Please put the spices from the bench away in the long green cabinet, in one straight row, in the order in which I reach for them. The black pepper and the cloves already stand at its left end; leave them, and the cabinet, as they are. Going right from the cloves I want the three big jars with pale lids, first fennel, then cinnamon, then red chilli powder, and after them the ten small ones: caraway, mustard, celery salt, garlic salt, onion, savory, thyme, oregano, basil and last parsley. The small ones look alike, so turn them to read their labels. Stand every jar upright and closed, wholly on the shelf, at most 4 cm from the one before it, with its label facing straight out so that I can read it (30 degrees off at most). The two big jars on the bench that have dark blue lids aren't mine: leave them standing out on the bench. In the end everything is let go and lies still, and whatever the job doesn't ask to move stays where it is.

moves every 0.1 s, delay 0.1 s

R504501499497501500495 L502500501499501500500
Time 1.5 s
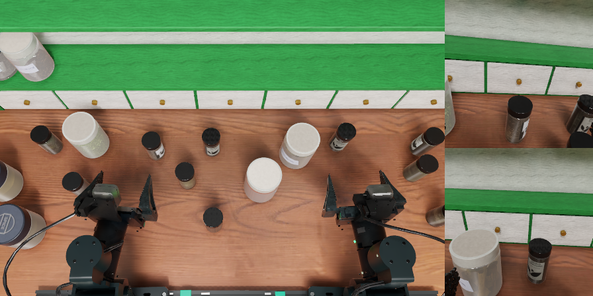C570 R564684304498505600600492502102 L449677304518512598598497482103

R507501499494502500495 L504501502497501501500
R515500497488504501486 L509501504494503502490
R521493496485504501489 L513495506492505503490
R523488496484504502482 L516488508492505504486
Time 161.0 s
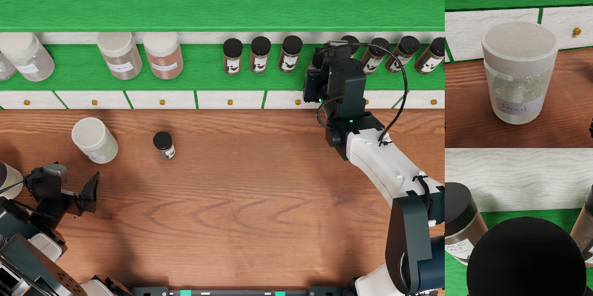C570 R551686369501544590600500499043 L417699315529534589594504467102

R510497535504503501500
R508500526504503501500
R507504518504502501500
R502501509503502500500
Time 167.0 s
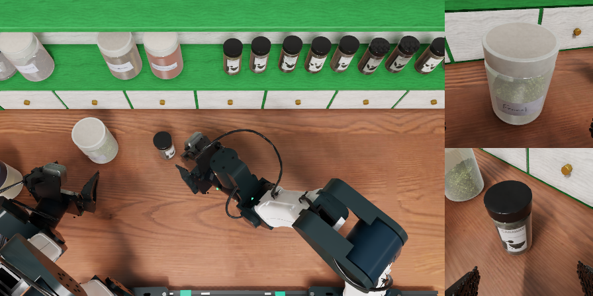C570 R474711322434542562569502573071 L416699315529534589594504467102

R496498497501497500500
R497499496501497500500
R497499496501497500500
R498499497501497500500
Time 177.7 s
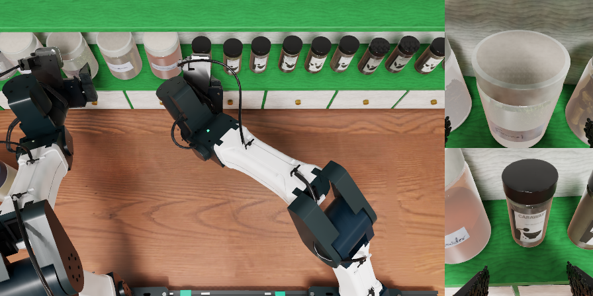C570 R483685360504542591600498497057 L414670365499534594600505499095

R506488492501501502500 L500503487
R506488492501501502500 L500503487
R506487493502501503500 L500502487
R504489494502501502500 L500500491
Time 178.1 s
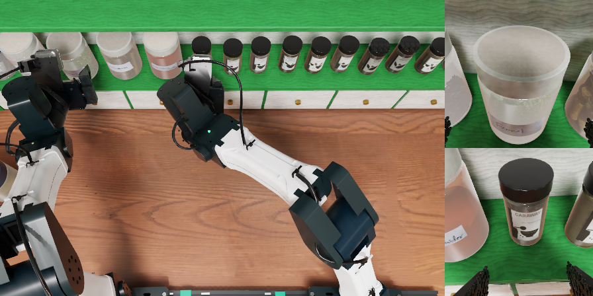C570 R484684359504542591600499496057 L414670363499535594600505499095

R502493496 L501500495
R501499498 L501501497
R501502500 L501502498
L500501499
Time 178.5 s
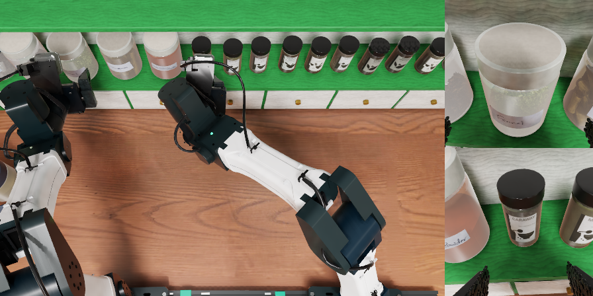C570 R485682358504541591600499496057 L414670361500535594600505498095

hold
hold
hold
hold
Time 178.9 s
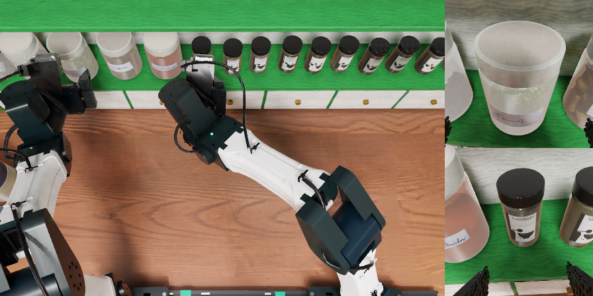C570 R485682358504541591600500496057 L414670361500535594600505498095

hold
hold
hold
hold
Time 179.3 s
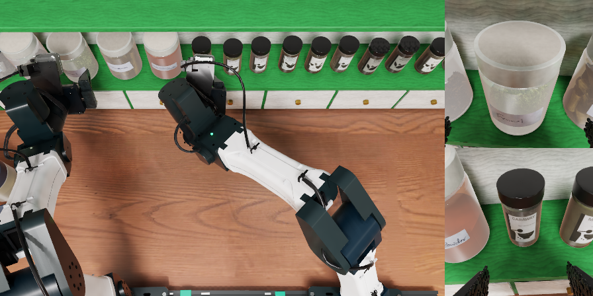C570 R485682358504541591600500496057 L414670361500535594600505498095

hold
hold
hold
hold
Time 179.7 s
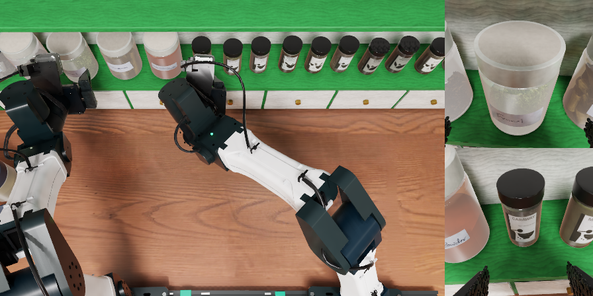C570 R485682358504541591600500496057 L414670361500535594600505498095

hold
hold
hold
hold
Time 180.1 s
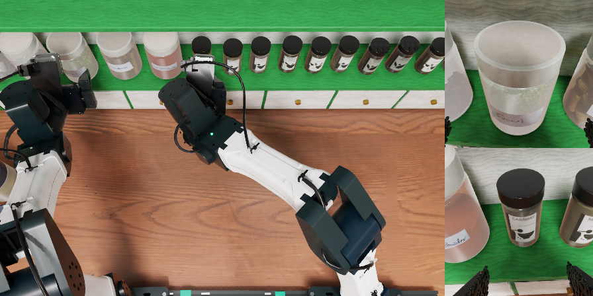C570 R485682358504541591600500496057 L414670361500535594600505498095

done
